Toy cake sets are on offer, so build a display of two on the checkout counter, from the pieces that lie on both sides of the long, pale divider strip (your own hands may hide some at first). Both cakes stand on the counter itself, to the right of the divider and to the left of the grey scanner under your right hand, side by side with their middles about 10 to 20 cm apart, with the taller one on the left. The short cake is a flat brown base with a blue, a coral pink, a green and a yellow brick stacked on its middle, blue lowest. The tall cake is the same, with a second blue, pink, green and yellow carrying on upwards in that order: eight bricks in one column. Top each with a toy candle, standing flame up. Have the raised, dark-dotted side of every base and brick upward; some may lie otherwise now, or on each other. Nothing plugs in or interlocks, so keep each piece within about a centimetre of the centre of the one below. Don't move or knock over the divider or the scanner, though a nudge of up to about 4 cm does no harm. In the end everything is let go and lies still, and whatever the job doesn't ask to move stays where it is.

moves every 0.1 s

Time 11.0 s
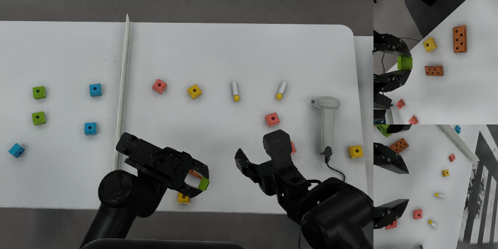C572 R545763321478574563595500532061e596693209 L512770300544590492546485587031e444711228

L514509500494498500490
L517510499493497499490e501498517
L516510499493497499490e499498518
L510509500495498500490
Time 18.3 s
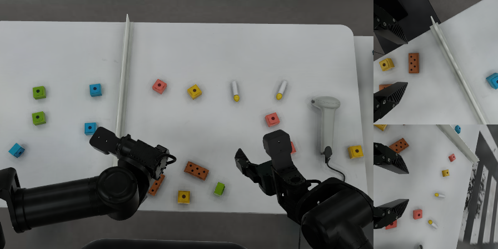C572 R544764321478575563594500533060e596693210 L480776303500600500548500588088e409691265

R493502497499495498495 L501510500
R488503496497492497500 L500518499
R485503497497490496500 L502523498500499500500e507502502
R482503496498488496500 L501523497e507502503
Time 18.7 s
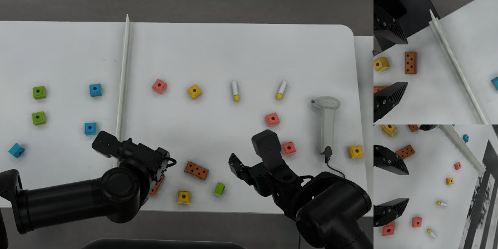C572 R539765319474578557590498544056e597693215 L480783303501600500547500588088e411692265

R482504495497487496500 L500520499
R482505495497487496500 L500516500
R482504497498487497500 L500514498
R482505495497487497500 L501511499
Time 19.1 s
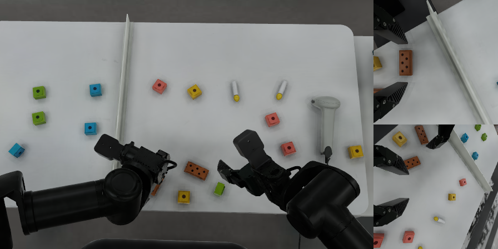C572 R530768316467582547580497560056e598692223 L480789303500600501547499588088e412693265

R484505495497487497500 L501508499
R483504496498487497500 L501504499499499500463
R484505496498487497500 L501502499500499500463
R484504496498488498500 L502500500500500500468
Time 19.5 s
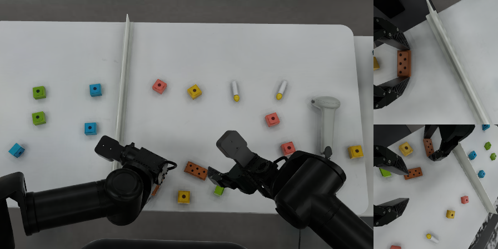C572 R522770313462585537567498574056e599691232 L479791303500600500547500588065e413693265

R487504497499489498500 L502500500500500500484e501497505
R490504497499492498500 L501495500500500500488
R493503499499494499500 L501490502500500500488
R493501499500494499500 L499485510500501500488
